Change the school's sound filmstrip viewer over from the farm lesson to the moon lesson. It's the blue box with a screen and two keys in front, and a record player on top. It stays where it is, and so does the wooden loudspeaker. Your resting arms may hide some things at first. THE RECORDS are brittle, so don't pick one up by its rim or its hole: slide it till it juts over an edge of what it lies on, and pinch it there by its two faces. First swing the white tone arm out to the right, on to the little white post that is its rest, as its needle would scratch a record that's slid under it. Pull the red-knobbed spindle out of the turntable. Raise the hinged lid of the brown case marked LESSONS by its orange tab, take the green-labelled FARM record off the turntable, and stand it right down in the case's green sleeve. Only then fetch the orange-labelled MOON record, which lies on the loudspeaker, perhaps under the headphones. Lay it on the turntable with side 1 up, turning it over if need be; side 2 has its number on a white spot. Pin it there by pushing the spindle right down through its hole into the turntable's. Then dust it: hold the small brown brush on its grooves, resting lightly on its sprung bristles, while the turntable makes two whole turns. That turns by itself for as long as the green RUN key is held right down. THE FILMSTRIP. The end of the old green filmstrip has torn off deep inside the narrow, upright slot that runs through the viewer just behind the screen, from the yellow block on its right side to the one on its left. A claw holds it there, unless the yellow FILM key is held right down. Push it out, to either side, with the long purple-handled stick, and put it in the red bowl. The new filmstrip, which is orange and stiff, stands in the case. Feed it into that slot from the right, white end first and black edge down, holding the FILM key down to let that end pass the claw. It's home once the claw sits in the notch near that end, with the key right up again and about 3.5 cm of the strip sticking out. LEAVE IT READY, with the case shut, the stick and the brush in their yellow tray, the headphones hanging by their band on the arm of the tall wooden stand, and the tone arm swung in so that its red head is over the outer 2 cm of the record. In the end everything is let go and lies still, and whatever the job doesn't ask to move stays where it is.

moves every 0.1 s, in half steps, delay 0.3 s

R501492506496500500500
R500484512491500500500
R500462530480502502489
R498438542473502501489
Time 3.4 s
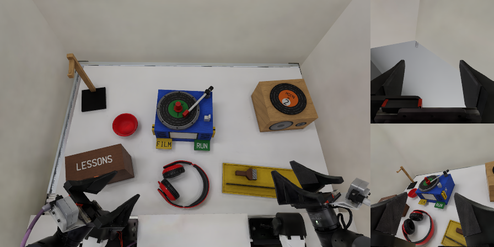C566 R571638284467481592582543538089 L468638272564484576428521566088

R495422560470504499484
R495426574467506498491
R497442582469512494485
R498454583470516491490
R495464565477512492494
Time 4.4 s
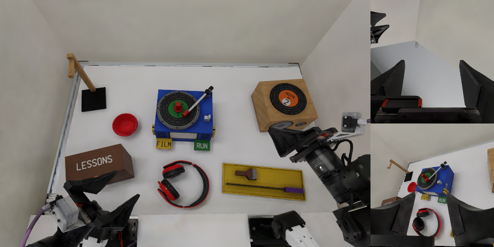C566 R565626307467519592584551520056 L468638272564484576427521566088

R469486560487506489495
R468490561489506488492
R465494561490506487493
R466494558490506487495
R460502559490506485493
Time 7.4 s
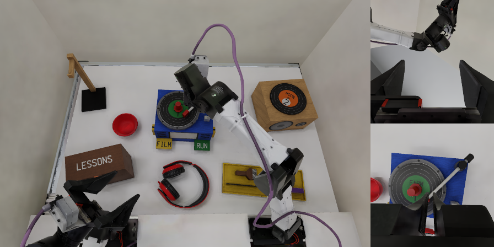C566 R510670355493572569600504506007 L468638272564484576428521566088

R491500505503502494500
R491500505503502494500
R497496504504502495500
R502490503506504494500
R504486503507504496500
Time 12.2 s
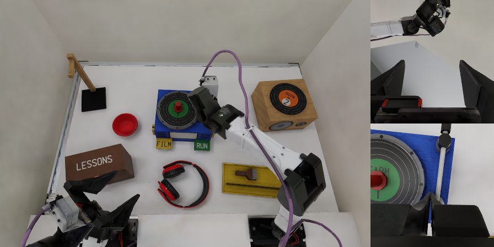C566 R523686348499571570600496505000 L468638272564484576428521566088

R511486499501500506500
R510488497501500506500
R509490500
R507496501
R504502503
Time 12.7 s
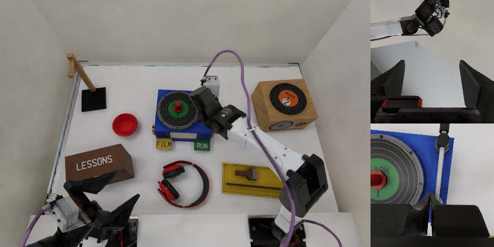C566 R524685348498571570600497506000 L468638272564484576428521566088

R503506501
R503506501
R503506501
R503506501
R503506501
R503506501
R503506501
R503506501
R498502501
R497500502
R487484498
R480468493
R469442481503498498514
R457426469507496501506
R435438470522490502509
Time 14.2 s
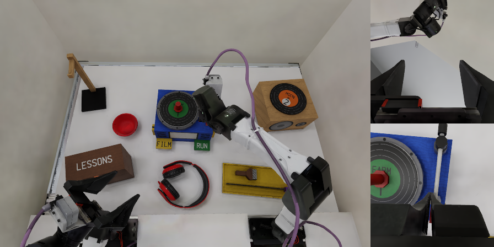C566 R525683348497571571600499506000 L468638272564484576428521566088

R417446475533486502500
R407454485551484506513
R404456496562482509509
R412450494570484514516
R414436493575486520510
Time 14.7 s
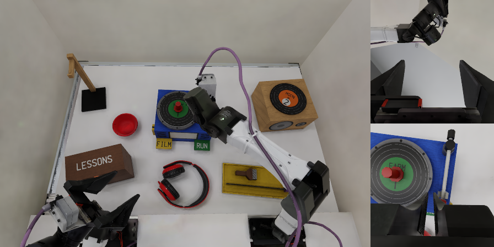C566 R518677344496566575599495509011 L468638272564484576428521566088

R427422479575490524516
R436408467574494530510
R450406464569498533514
R463410461563500536508
R472432483550502532507
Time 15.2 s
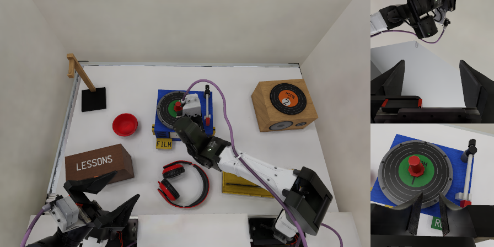C566 R508682339488540591598489518033 L468638272564484576428521566088

R477452504539502529500
R473462517527500524500
R469486519517496518500
R475502512508496510500
R481502506506496506500
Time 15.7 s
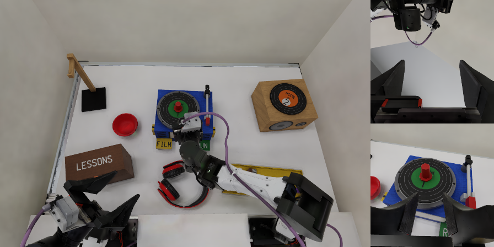C566 R504675335485511598599495515045 L468638272564484576428521566088

R479496500505494504500
R477496496505492504500
R477498496502492503500
R477500496502494503500
R479502496501494502500
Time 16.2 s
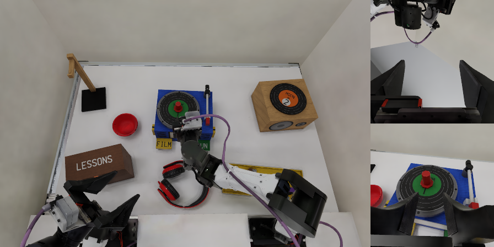C566 R504675338486506599599498514045 L468638272564484576428521566088

R482502496501494502500
R485496497501494502500
R487490498
R490490499
R493492499
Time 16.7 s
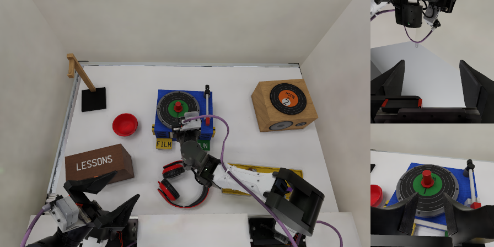C566 R503676338486506599599498514045 L468638272564484576428521566088

R495492498
R495492498
R496492500
R497494499
R498496501
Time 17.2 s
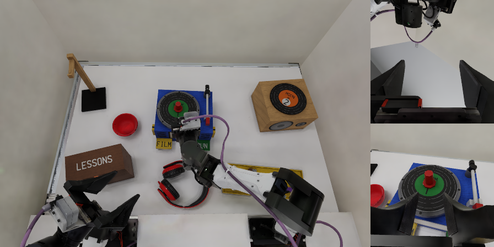C566 R502676338484506599599498516045 L468638272564484576428521566088

R500498500
hold
R498504505
R496508514
R492518532
R490528549
R495528544
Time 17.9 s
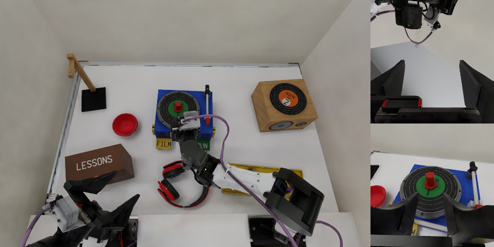C566 R502675338484505599599499516045 L468638272564484576428521566088

R504524548
R506516544
R502508545
R504510541
R506512536
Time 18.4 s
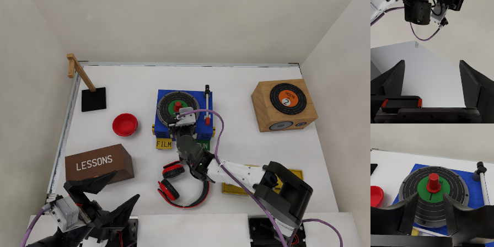C566 R499679343483506598598498517045 L468638272564484576428521566088

R506510531
R506508531
R508506527
R510508526
R510510526
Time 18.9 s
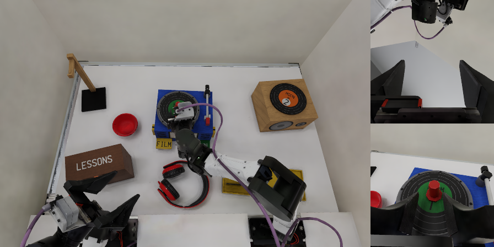C566 R497680349482506598598499518045 L468638272564484576428521566088

R511510524
R511510519
R513508516
R512508514
R512508514
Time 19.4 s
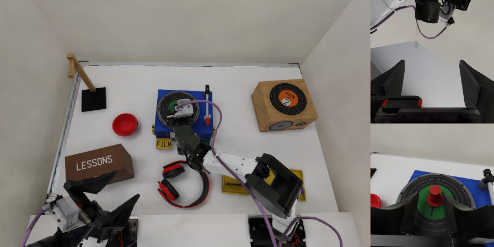C566 R496680351482505598598499518045 L468638272564484576428521566088

R514508513
R513508511
R508506507
R503504501
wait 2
R499500498500500500460
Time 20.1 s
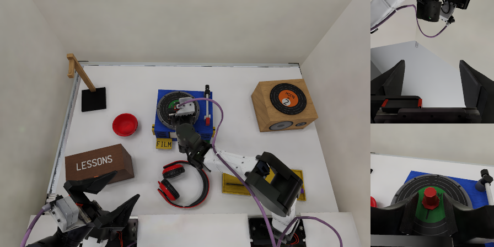C566 R498681353484505599599499516045 L468638272564484576428521566088

R499500498500500500460
R499500498500500500468
R499500498500500500481
R499500498500500500481
R499500498500500500481
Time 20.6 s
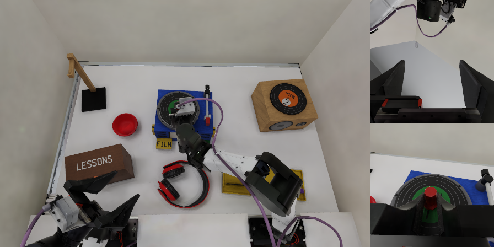C566 R498681353484506598599499516021 L468638272564484576428521566088

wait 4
R500496500
R500490500
R500478500
R500462500
R502446492
R505428484
R516406466500500500490
R527386453500500500490
R555380463490500490490
R579394477481500478490
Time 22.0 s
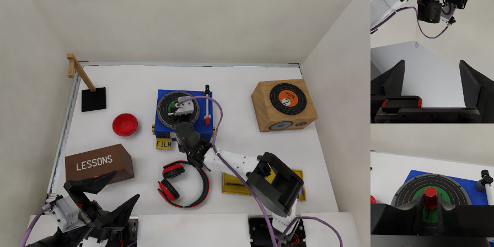C566 R498680353483507598598497517021 L468638272564484576428521566088

R610438501463498463490
R632474516449498453490
R650518506432496448490
R654546485423492447490
R653576454409490452490
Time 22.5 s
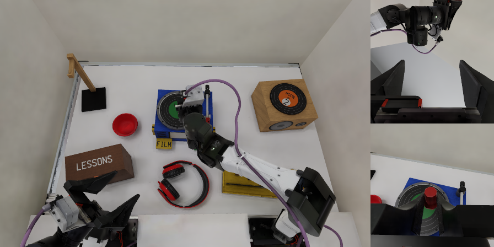C566 R507660350483514598598492518021 L468638272564484576428521566088

R651588434403490458490
R646596417396494466490
R637606405393498472490
R623622395385502479490
R615632386381504484490
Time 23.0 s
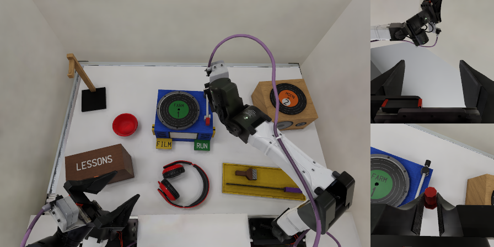C566 R535665353492557582594477525021 L468638272564484576428521566088

R601622382382508490490 L505500504492502502500
R590606382386512497490 L509500509484504504500
R566592392399512499490 L525500520463512511493
R548588405409512498490 L538500531442516516493
R527582421424508494490 L557512541428522526488
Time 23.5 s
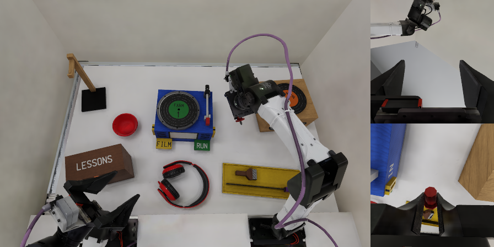C566 R557685343502594535594486532021 L468638272564484575428521566088

R514578435436504492490 L568532545419522536492
R509554449450502493490 L561548553424508549488
R511532455462502494490 L559556552428504556493
R511502462473502497490 L574566525435514559489
R510486465480502497490 L579572511438518562493
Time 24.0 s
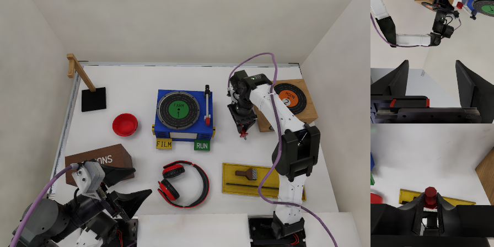C566 R563706335506599491595497530021 L479637276576519562436535568074

R511480466483502498490 L577582498447518566489
R511482466483502498490 L574584489454518569494
R513484465483502498490 L571590476463520573490
R513484465483502498490 L567592468467522576494
R512486468485502497490 L560594455474524576490
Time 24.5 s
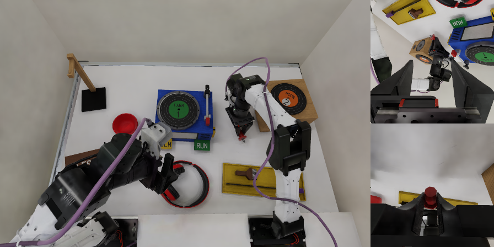C566 R563710335507599485595498530021 L497649283565568535430535563059

R510488474487502498490 L552600450478526581494
R507490480492500498490 L542606440484526582490
R503494489 L532606434488528582494
R502496495 L512604443494524572493
L497598454496520564500
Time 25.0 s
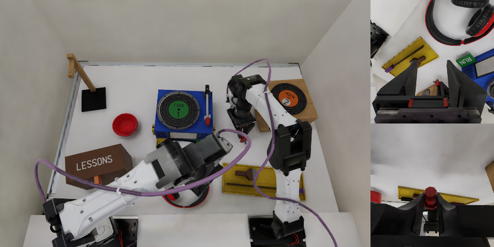C566 R564709331507597479596499529021 L516668276531595508432516572046

L482588476499510548500
L479580491500502537500
L478574501501498527500
L476580502500498525500
L480572502500498521500
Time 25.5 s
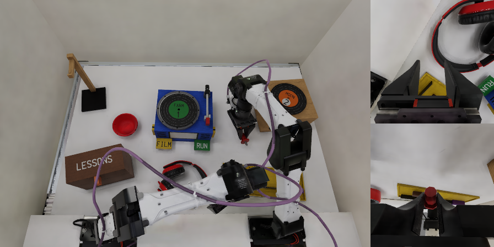C566 R565708330508597477596499529021 L524689266495600501444497583039

L483562503499498519500
L485538502501498513500
L485522502500498512500
L479516500500498512500
L478514501501498513500
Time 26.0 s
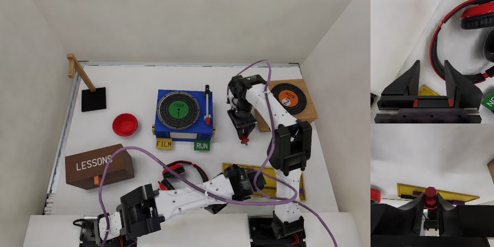C566 R565708330508597477596499529021 L523700266487599500444493583039

L478514498501498513500
L477512499501498513500
L478510498501498513500
L480508497500498512500
L485504497499498510500
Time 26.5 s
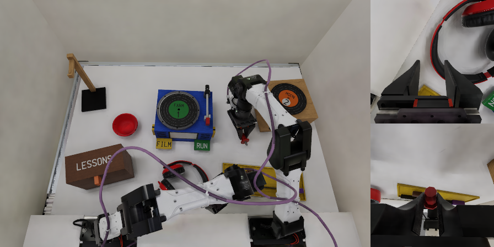C566 R565708330508597477596499529020 L523701266488599501444492583039

L490500499
L495498498
hold
L503496501
L503498501
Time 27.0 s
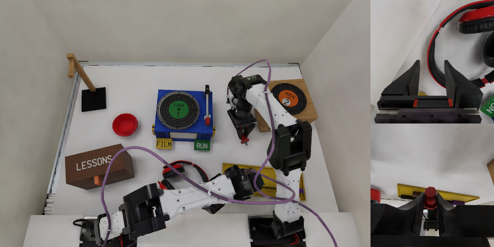C566 R565709330508597477596499529020 L520702266482598501444489582039

L504498500
L504498500
L505498502
L505498502
L505498502
L504498500
L504498500
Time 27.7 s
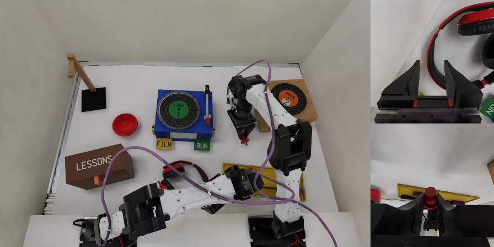C566 R565709330508597477596499529020 L520702266481598500444489582039

L504498500
R500508500 L503504501
R500514500 L503508501
R500528500 L499524503
R499540503 L498536501
R498548505 L494550501
R498552508 L491556500
R498550508 L492554502
R498548505 L495550503
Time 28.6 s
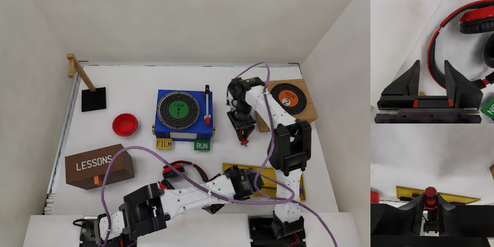C566 R565712329508597477596499529020 L520704266482598501444489582039

R498542505 L495546503
R499536503 L495542503
R499530503 L493538504
R501528497495500498490 L492534502
R501526497495500498490 L490532503
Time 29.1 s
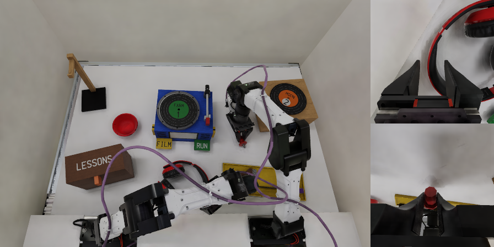C566 R565717330507598479596499529020 L519711265482598501444489582039

R502526495492500498490 L490532503
R502526495492500498490 L489530504
R502526495492500498490 L488528502
R502522495495500498490 L488522502
R500512500 L489518504
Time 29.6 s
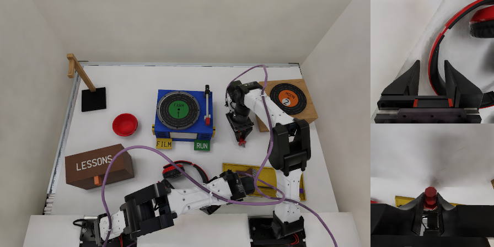C566 R565717331507598480596499529020 L519715265483598501444489582039

R499502503 L489514504
L488514502
L488514502
L488514502
L488512502
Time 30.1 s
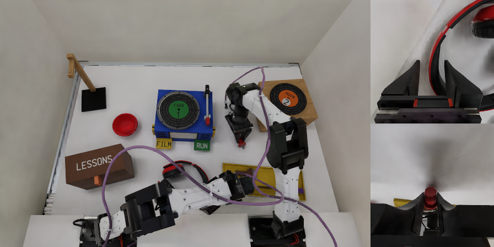C566 R565720330508597477596499529020 L520717265483599501444490582039

L495508503
L498504501
hold
hold
R499502503500500500517 L500498500500502500461
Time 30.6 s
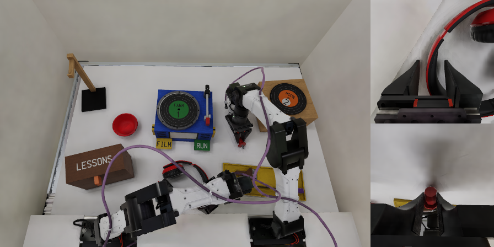C566 R565720330508597477596499529020 L518719266482598500443489581039

R500502500500500500517 L499498498500502500461
R500502500500500500516 L499498498500502500475
R501496497 L497498499500500500485
R501494497 L497498499500500500485
R502494495 L497498499500500500485
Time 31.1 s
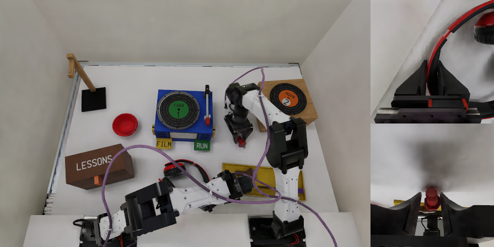C566 R565721331508597478596499529036 L518719266482598500444489582016

R502494495
R502494495
R502494495
R502494495
R502494495
R502494495
R501494497
R501494497
R501494497
R500496500
hold
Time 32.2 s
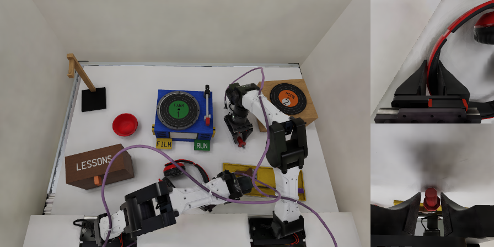C566 R565721330508597477596499529036 L518719266482598501444490582015

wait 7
R499488503 L497492499
R501478502 L494486497
R503454501 L484466495502498499490
R504428503503504501500 L477446492503496496490
R519400501508516502500 L469414490507494492490
R536382498513528502500 L470388491511490487490
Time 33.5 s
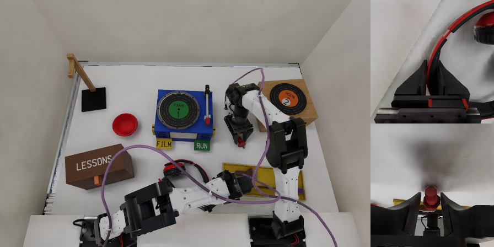C566 R565720329508597476596499529036 L517719266482598500444489582015

R566374484514546501500 L465370490515486485490
R587374475514562501500 L458364491517484486490
R596384458513576502500 L466376512524478482490
R596398442508582502500 L477388533531472478490
R588416428505588504500 L509404575547462465490
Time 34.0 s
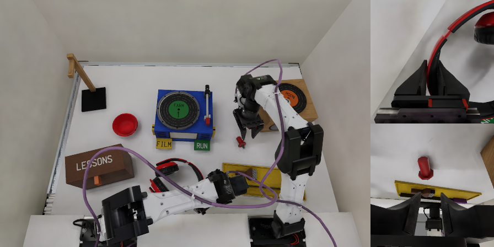C566 R571702329505598481598498518036 L511703264488599503441491580015

R584428424505592504500 L539414611559454454490
R575446417503596505500 L559408643568446442490
R569458418503598505500 L572398663575442433490
R558478420501598506500 L571378669577440428490
R552492425501598506500 L566358669579438424490
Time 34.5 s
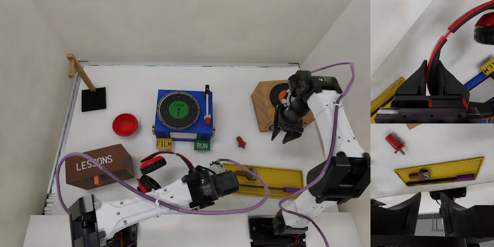C566 R592682317497599490594500467036 L507686271499598520428485568015

R543514428498600508500 L550340664578436422490
R539526435498600508500 L536324660579434420490
R533544445498600508500 L517316655577434421490
R532554455499600507500 L503308649577434421490
R528566464498592505500 L480328649569436423490
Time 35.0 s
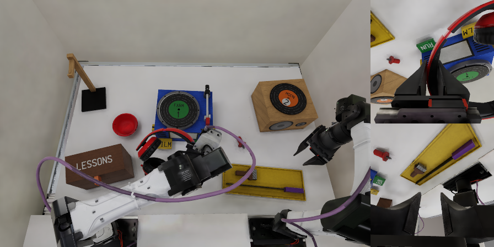C566 R604677297490599494559501419036 L511673295514582556407491536015

R526574469498586505500 L459348649564440426490
R522580478500564504500 L431386648555446430490
R519584485503546501500 L412420643549454436490
R518584492506526499500 L404434631549460441490
R518582495507514496500 L402430621552468441490
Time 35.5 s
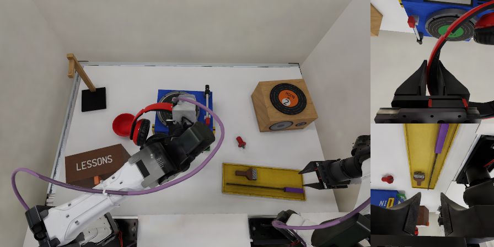C566 R608688282483598496505497400036 L505654319512554583401517503015

R520566503509508495500 L401418605558474445490
R520550507509504495500 L395406595563478449490
R521530513509502495500 L385400577569480455490
R519518514509502495500 L380394564573482462490
R515512515505500497500 L387394551573486471490
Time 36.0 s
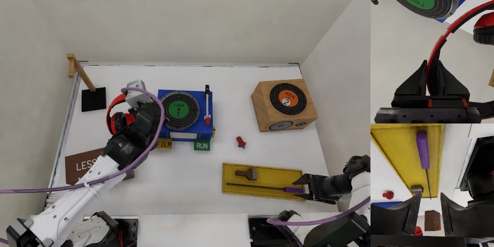C566 R607702276480598497490495401036 L478658338495540591410538479015

R511510512 L396392544570490477490
R510508510 L418396546564496483490
R509508509 L433404549555502488490
R507508508 L444412552548506492490
R506506506 L448424554543510495490
